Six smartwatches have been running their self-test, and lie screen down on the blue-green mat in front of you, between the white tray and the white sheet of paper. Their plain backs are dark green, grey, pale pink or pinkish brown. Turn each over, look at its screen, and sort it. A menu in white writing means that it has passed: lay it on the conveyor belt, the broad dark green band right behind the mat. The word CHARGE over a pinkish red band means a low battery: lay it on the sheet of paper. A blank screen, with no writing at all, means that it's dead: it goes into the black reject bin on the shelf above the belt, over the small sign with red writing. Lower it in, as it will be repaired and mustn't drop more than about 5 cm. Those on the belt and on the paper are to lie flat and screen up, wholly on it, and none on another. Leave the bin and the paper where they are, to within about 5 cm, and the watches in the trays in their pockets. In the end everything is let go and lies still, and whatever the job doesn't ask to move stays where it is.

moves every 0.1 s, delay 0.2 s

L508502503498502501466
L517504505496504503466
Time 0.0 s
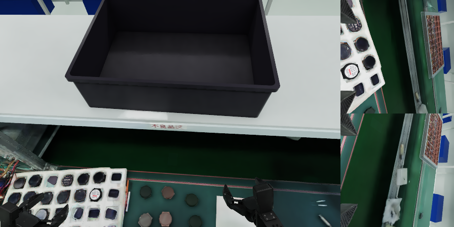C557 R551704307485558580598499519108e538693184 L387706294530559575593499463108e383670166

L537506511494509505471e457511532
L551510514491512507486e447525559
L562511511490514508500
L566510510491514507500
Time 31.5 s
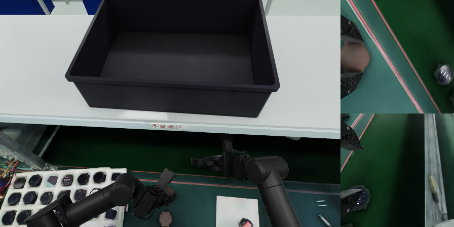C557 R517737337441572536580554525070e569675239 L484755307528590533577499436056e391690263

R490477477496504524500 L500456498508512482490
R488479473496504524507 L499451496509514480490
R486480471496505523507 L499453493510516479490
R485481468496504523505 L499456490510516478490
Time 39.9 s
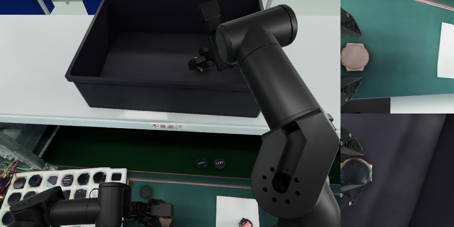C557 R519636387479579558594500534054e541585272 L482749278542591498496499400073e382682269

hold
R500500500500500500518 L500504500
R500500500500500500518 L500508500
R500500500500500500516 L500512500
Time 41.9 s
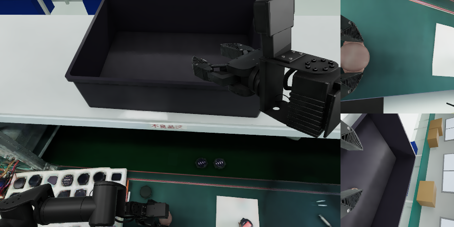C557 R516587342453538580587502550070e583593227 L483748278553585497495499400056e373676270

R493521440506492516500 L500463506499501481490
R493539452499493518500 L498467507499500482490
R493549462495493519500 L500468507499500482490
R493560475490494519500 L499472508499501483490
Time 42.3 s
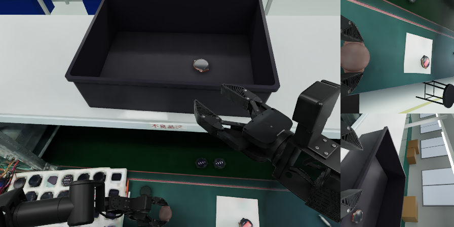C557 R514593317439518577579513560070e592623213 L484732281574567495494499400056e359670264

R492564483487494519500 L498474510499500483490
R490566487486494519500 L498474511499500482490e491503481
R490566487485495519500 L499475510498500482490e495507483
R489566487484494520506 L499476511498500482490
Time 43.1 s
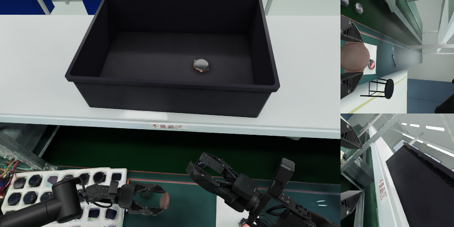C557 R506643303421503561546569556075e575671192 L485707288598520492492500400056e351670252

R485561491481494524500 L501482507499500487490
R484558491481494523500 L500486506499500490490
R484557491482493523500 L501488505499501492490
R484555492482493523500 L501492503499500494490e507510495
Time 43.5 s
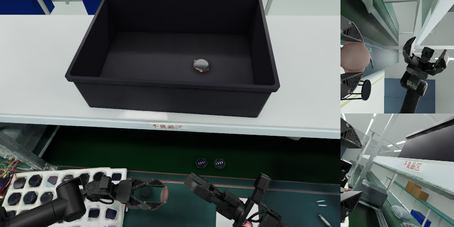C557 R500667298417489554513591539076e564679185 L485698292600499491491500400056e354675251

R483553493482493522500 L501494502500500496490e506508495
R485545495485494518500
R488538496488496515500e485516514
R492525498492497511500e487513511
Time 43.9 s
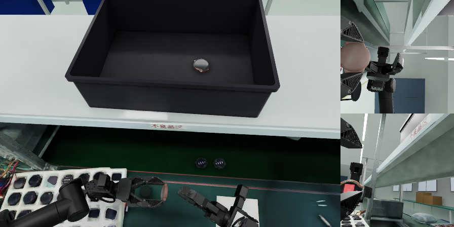C557 R494689295417475550480597515076e559684187 L485695293599491491491500400056e357678250

R494516500495498508500
R498506502498499504500
R498502501
R500498501
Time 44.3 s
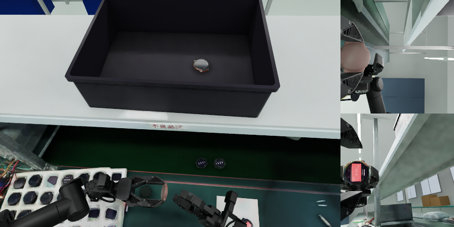C557 R491699293419469550466594503076e555688191 L485695293599491491491500400056e357678250

R500498501
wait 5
R494498501
R489496502
R484493502
R481491502
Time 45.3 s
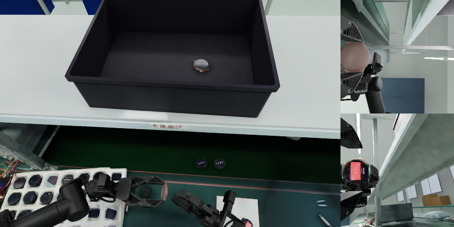C557 R490699294419469550466594503076e554689191 L485695293599491491491500400056e357678250

R483492502
R486494501
R492497501
R496498500
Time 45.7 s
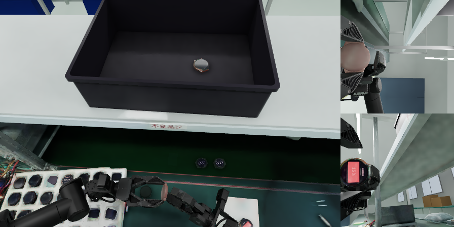C557 R483696295419469550466594503076e551690191 L485695293599491491491500400056e357678250

R499500500500501499460
R499500500500501500460
R500501500500500500460
R501501500500500500460
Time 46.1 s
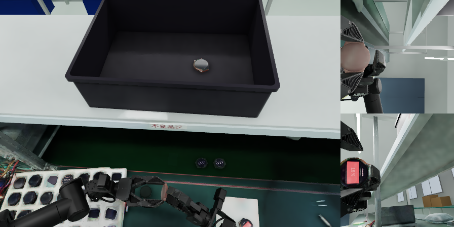C557 R481695295419469550466594503061e550690190 L485695293599491491491500400056e357678250

R501500500500500500460 L500500500500500500519
R501500500500500500460 L500500500500500500519
R509504499500500499490 L495498501500500500517
R518507499501500498490 L491497501500500500507
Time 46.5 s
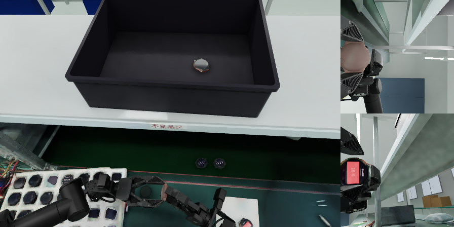C557 R481695295419469550466594503054e551690190 L485695293599491491491500400061e357678250

R532516498503497489490 L482501504499498504500
R542521497506495481490 L475505505498497507500
R547521500508494475490 L476516509498496513500
R545521499508493473490 L481525510497495517500
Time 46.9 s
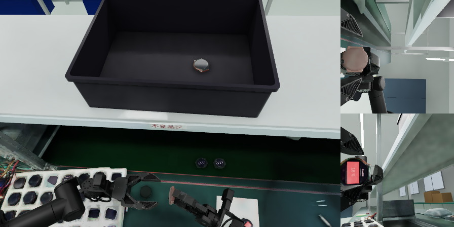C557 R490700293415476546475597505054e557687192 L480695294600494492492499400073e353674249

R545520499509493473490 L484526511498494519500
R544520499509493473490 L485528511498494519500
R543520499509493473490 L486527510498494519500e492488498
R544521498508492473490 L486528510497494519500e494491499
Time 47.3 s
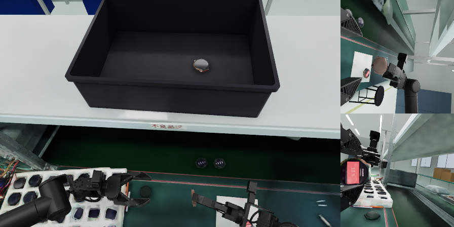C557 R509710292407506536512598515054e571677197 L473705298598518500501494400073e346666248

R542523497508492473490 L486527509497494518500
R540523497508493473490e513479498 L486528510498494519500
R534525496508493473490e509483495 L488527509498494519500
R531526497508492474490 L490527508497494518500
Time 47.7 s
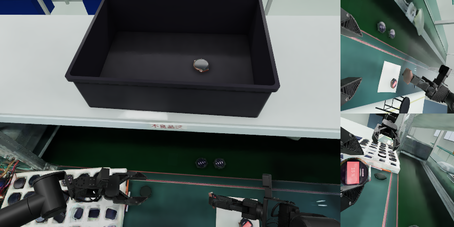C557 R527720292413539529547583530054e580665198 L467718302589545508513492401073e345662249

R527529496508492474490 L492528506497494518500
R524531496508493473490 L493528506498494518500
R518534496507492473490 L496528504498495518500
R514535496507492474490 L497528503497495518500e529523518
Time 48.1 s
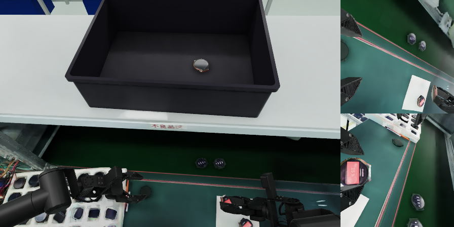C557 R541732291431567528571555544054e584659197 L461731306571569513525493403073e348664254

R508534496507492477490e499501497 L499525502497495516500e530524516
R504533495506493479490 L499522502498495513500
R500528497505495482490 L499519501498497511500
R497523498504495486490 L500515501498497509500
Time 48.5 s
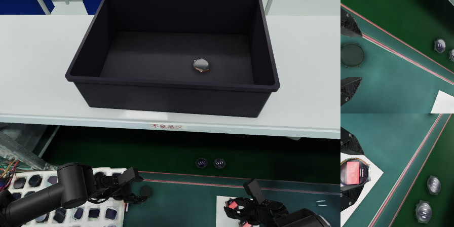C557 R548746291458586530581520556054e584658195 L460743307551585516533497406073e359672261

R498515500503496490490 L500510501499498506500
R497509500502497494490 L500507501499499504500
R498504501501499497490 L499504501
hold
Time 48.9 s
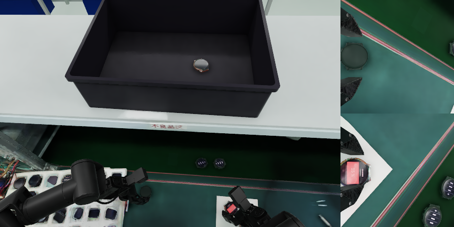C557 R549755290473591533579502561054e583659196 L459748307541590515537499407073e367677265

R500499502 Le497496502
Le497496502
L497501501
L498501500
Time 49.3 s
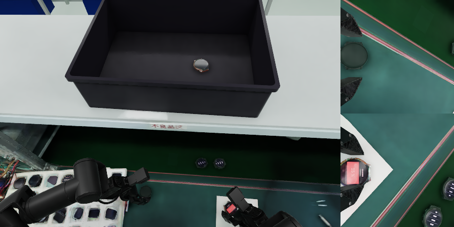C557 R549756290474591533579500561054e583660197 L460749307540591515537499407073e368677266

hold
hold
hold
hold
hold
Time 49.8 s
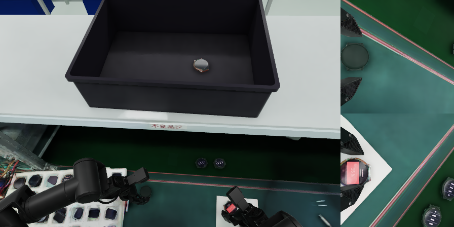C557 R548755290474591533579500561054e583660197 L459749307539591515537500407073e368676266

R500500500500500500518 L500504501
R500500500500500500518 L500508501
R500499500500500500516 L499512500
R500499500500500500507 L499514500
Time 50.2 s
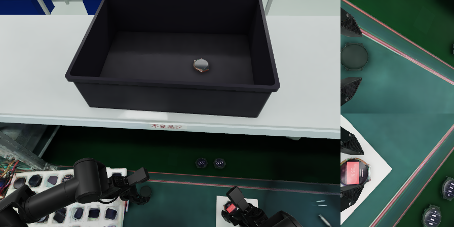C557 R548755290474591533579500561059e583660197 L460750307539591515537500407073e368676266

R500495499499501504500 L499513499
R499490499498502507500 L499511498500501500500
R500481500496504513500 L500507498e497496502
R497474500494505520500 L499505499e498496503
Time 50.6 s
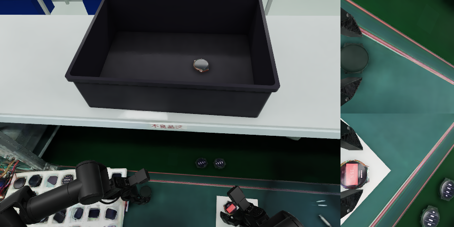C557 R548754290471590532579504561070e584659196 L460754308540591516537500407073e368677266

R498469502494507522500 L499501502500500500460
R495468502493508523500 L500500500500500500460
R490469502492508524500 L500499500500500500460
R488469504493507525500 L500499500500500500460
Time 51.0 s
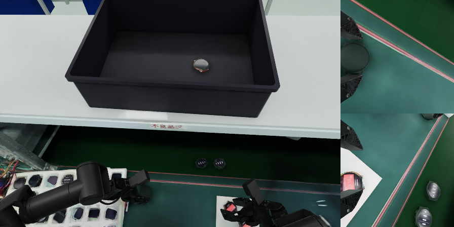C557 R544743290447580528578533553070e584658195 L459756308540591515536500407060e367676266

R483470505493507525500 L501490500501501496460
R481472504493508524500 L502480500502502493460
R475472504493507525506e489521503 L504463498503505485490
R472474503493507525506e486524503 L509449496503508478490
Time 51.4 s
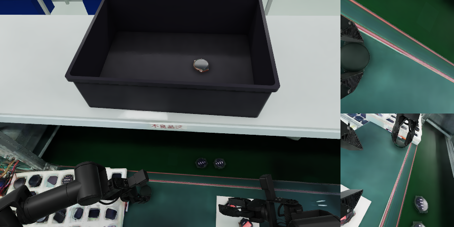C557 R537730290424559526564565540070e582662197 L460754307543589515535499406056e364674265

R467474505493508526505 L509447494504508475490
R466476504492507525500 L514448491505508474490
R464478504492507525500 L518454486504509474490
R463477504493507525500 L521457485504509474490
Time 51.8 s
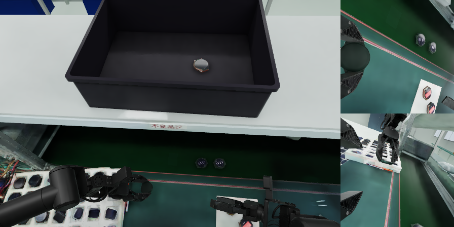C557 R524719291410531530539588526076e577671198 L465733306571569513524494403056e351666258

R462478503493507526500 L521461485504508473490e498512480
R462478503492507526500 L522463485503508473490e506520483
R463479502492507525500 L523464485503508474490
R464480502493507525500e474516488 L524463486504508474490
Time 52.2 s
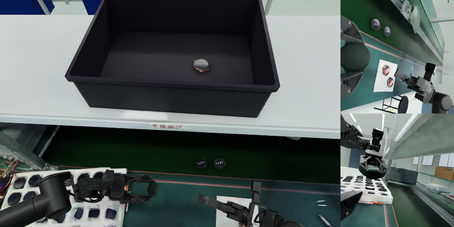C557 R509709292407500538506599514076e566681197 L474713300593535505507494400056e347666250

R470484501493505521500e480510488 L520469489503507478490
R474491498493503516500 L517476491502506482490
R483493499496503511500 L511483494501504487490
R488496499497502508500 L508489496500502491490
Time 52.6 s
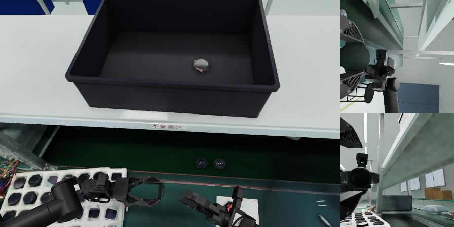C557 R495701294415475546475597505076e556688193 L482699294600501494494499400056e353675248

R495497500499501504500 L504495499500500496490
L502498500
hold
hold
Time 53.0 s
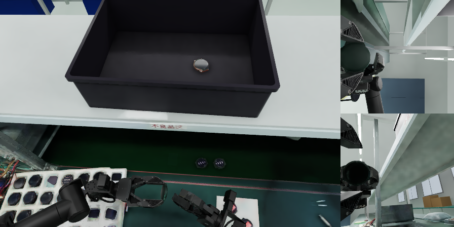C557 R491699294419468549465594503076e551691192 L485695293599491491491500400056e358680248

hold
R495499500
R490497501
R483494502
R480493502
R482494501
